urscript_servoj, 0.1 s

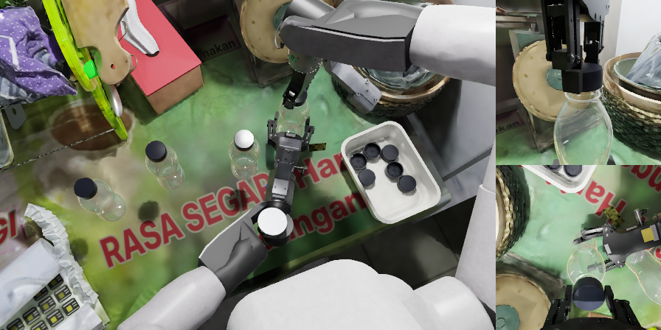R joints 122 30 -140 -86 -44 -64 10, 449 -195 214, 1 1 -100, -50 87 0, 41. L joints -28 5 82 -73 -36 -7 36, 446 -192 85, 81 -55 -21, -56 -83 0, 62. Camera 113 58 1104, 26 -11 -96, -39 -92 0
servoj([2.1324, 0.5289, -2.4463, -1.4954, -0.7759, -1.1240, 0.1801]) # right
rq_move(107) # right
servoj([-0.4843, 0.0797, 1.4366, -1.2656, -0.6321, -0.1175, 0.6338]) # left
rq_move(31) # left

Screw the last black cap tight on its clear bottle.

servoj([2.1802, 0.4574, -2.5612, -1.4851, -0.4871, -1.0458, 0.3245]) # right
rq_move(128) # right
rq_move(177) # left
